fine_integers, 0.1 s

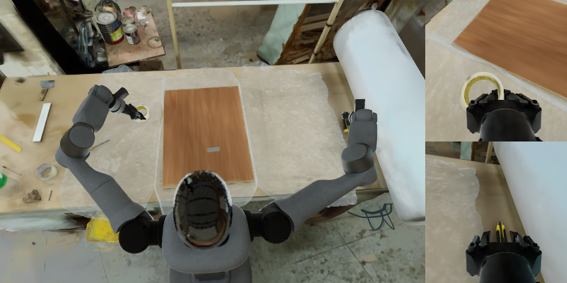R 603 -815 108, 61 -34 -72, -22 -94 26, 46. L 653 314 101, 21 -43 -88, -88 -48 2, 14. Camera -144 -11 1209, 49 -3 -87, -6 -100 0
60280,-81536,10752,26361,-1661,9655,4599,65277,31440,10081,24186,-14222,6017,1378

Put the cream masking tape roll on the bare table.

60297,-81521,10756,26366,-1656,9654,4474,66011,43771,9799,26413,-10764,6750,0
